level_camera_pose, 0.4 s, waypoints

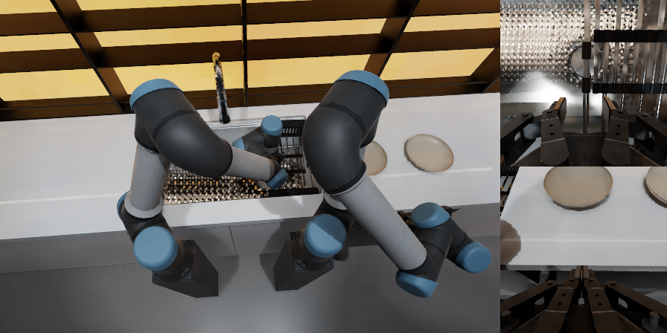R 526 908 308, -5 77 64, 100 0 8, 1. L 73 1046 588, 0 100 0, 100 0 5, 43. Camera 1027, 0 87 48, 100 0 0
R631727327495577564600500508001 L518761397500600500600500505043

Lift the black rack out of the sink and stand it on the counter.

R631727327495577564600500508000 L519766396499600500600501505043
